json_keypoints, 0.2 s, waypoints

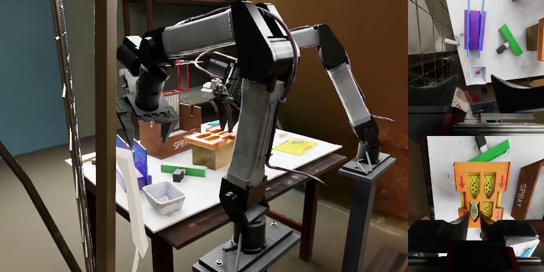R 343 -6 120, -2 51 -86, 100 7 2, 26. L 315 321 163, 49 -11 -87, -22 -97 0, 85. Camera -345 777 427, 68 -67 -31, -71 -71 -1
{"right": {"points": [344.9, -67.4, 222.8, 319.5, -7.6, 119.3, 365.8, -4.4, 120.2]}, "left": {"points": [256.5, 333.8, 266.4, 303.4, 269.4, 162.5, 326.9, 371.6, 162.7]}}

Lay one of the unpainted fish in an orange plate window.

{"right": {"points": [344.9, -67.4, 222.8, 319.4, -7.6, 119.3, 365.9, -4.4, 120.2]}, "left": {"points": [256.5, 333.8, 266.3, 303.4, 269.9, 162.3, 326.8, 371.1, 162.5]}}
